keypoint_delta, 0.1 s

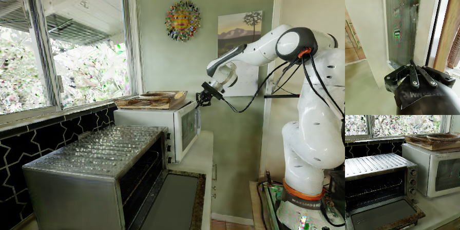R 160 200 1085, -59 78 21, -73 -62 28, 0. Camera 476, -1 22 97, 100 4 0

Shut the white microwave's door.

R479493509498500498492493498
